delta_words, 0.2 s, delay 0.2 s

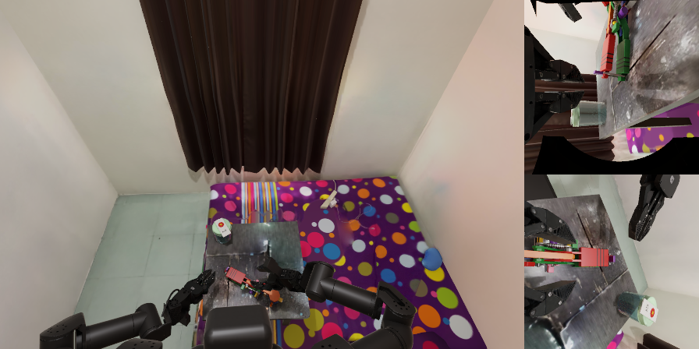R 2 1203 432, -67 68 31, 42 1 91, 61. L -199 1209 438, 42 49 76, -90 9 43, 16. Camera 1335, 2 76 65, 100 -2 0

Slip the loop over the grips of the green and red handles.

done
